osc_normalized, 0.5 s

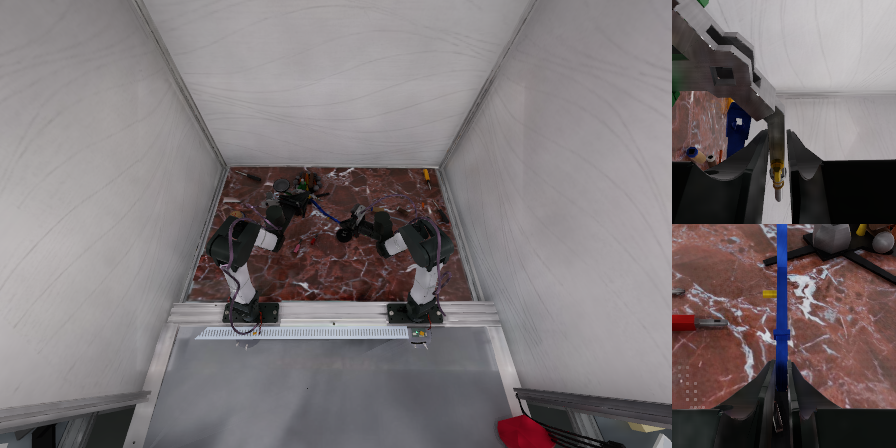R 353 -37 78, 49 86 -15, 87 -49 5, 8. L 433 114 173, 94 -35 3, -1 4 100, 10. Camera -178 4 964, 51 -1 -86, 0 -100 1

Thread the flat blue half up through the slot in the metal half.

[0.012, 0.010, 0.005, 0.000, 0.004, 0.002, 1.00, 0.000, 0.000, 0.000, 0.000, 0.000, 0.000, 1.00]
